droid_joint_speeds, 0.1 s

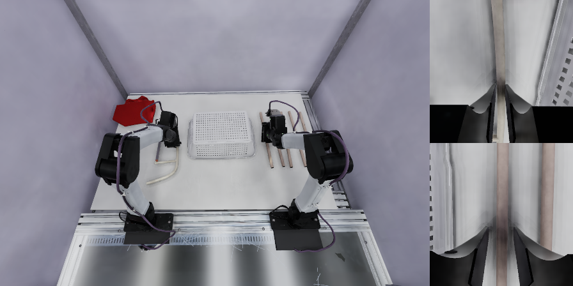R joints 8 105 49 10 5 5, 420 -252 18, 70 2 -71, 3 -100 0, 29. L joints -12 106 61 -19 -3 -18, 376 223 23, 44 -4 -90, 11 -99 10, 11. Camera -114 14 860, 51 1 -86, -1 -100 -2

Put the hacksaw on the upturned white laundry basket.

[0.00, 0.00, 0.00, 0.00, 0.00, 0.00, 0.65, 0.01, -0.15, 0.45, -0.65, 0.06, 0.02, 1.00]
